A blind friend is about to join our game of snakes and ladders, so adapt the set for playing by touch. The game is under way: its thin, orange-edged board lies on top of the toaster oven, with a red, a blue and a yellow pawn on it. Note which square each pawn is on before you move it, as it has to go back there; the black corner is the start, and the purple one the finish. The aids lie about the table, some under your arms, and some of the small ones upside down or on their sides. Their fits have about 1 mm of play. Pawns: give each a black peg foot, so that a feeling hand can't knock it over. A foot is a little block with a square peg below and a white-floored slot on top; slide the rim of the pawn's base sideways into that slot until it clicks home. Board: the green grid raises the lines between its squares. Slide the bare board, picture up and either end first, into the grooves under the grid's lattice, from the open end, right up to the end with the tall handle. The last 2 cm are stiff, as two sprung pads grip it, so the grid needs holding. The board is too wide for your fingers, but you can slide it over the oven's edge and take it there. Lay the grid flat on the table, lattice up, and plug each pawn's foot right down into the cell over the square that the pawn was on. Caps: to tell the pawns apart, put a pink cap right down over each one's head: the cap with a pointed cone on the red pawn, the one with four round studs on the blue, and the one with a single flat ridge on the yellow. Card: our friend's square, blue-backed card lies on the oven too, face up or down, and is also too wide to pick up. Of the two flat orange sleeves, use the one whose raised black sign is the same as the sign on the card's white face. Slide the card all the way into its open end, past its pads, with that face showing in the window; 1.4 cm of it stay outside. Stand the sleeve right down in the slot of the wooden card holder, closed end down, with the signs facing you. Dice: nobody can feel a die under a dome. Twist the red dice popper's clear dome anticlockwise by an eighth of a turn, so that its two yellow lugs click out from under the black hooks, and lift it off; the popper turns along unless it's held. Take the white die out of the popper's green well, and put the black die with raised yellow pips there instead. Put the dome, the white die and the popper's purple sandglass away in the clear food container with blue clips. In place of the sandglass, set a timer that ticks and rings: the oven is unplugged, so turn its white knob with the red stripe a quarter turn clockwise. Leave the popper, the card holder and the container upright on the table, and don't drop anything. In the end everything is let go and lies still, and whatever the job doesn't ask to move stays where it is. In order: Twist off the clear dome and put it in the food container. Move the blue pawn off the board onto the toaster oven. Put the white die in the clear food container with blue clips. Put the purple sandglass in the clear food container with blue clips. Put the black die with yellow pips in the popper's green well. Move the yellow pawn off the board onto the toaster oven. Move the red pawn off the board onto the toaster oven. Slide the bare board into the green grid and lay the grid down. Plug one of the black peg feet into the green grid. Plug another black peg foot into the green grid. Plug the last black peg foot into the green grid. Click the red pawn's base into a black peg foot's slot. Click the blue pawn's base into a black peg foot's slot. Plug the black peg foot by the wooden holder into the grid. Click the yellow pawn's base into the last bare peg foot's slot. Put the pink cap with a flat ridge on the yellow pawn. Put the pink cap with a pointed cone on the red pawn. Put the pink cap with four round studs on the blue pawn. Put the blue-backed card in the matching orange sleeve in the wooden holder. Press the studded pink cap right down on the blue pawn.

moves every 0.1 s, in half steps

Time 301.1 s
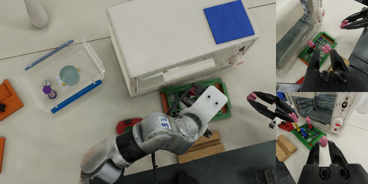C575 R572686296428539557562499578018e589658230 L543683291549570551573499432019e483658254

L519500508
L521498508
L517496508
L513496505
L508496503
